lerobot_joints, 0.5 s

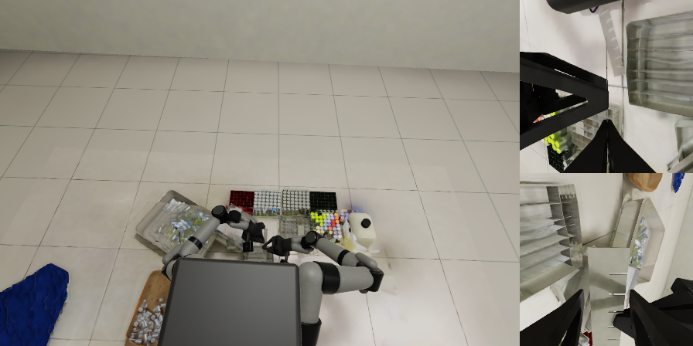R joints -32 55 -65 -101 -73 -38 7, 320 -46 179, 1 82 -58, 0 58 82, 39. L joints -17 27 -32 -96 -42 -66 -69, 351 -27 189, -22 -57 -79, 0 81 -58, 0. Camera -159 -18 1471, 57 2 -82, 5 -100 2
{"right_j1.pos": -32.4, "right_j2.pos": 54.7, "right_j3.pos": -64.5, "right_j4.pos": -100.7, "right_j5.pos": -72.6, "right_j6.pos": -38.3, "right_j7.pos": 7.3, "right_grip.pos": 43, "left_j1.pos": -16.6, "left_j2.pos": 27.4, "left_j3.pos": -32.0, "left_j4.pos": -95.9, "left_j5.pos": -41.6, "left_j6.pos": -65.7, "left_j7.pos": -68.9, "left_grip.pos": 0}

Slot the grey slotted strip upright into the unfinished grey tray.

{"right_j1.pos": -32.6, "right_j2.pos": 63.2, "right_j3.pos": -59.3, "right_j4.pos": -104.7, "right_j5.pos": -71.8, "right_j6.pos": -43.5, "right_j7.pos": 7.4, "right_grip.pos": 45, "left_j1.pos": -17.2, "left_j2.pos": 28.3, "left_j3.pos": -34.0, "left_j4.pos": -97.7, "left_j5.pos": -41.5, "left_j6.pos": -61.8, "left_j7.pos": -71.6, "left_grip.pos": 0}
